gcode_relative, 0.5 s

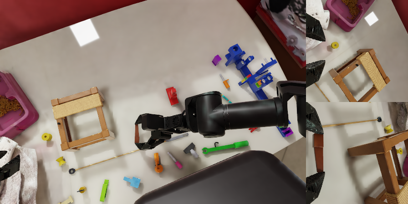R 281 64 40, 17 69 -71, 95 -31 -6, 74. L 317 430 241, 41 -29 -86, -57 -82 0, 40. Camera 168 29 942, 23 -8 -97, -33 -94 0

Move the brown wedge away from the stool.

T1 G91 G1 X25.3 Y-45.1 Z66.5 A-14.9 B-4.0 C10.3 S32.6
T2 G91 G1 X0.0 Y0.0 Z0.0 A0.0 B0.0 C0.0 S40.3
